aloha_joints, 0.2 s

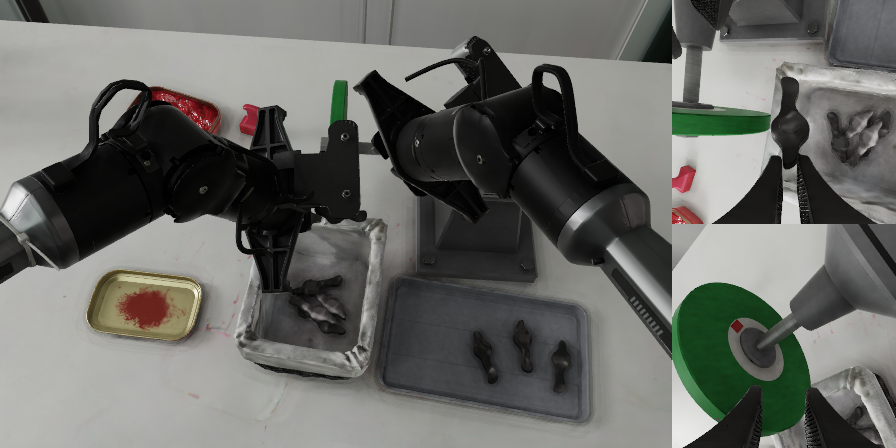R joints 31 99 -85 2 43 66, 402 -55 221, 52 33 -79, -43 -70 -58, 22. L joints -41 94 -77 -1 45 45, 336 26 202, 41 -32 -85, -91 -13 -39, 7. Camera 1 -38 724, 53 6 -85, 10 -99 0
[-0.717, 1.644, -1.348, -0.009, 0.790, 0.788, 0.07, 0.544, 1.723, -1.475, 0.040, 0.743, 1.149, 0.22]

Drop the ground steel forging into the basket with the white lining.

[-0.748, 1.633, -1.283, 0.030, 0.844, 0.683, 0.00, 0.509, 1.706, -1.365, -0.004, 0.717, 1.030, 0.23]
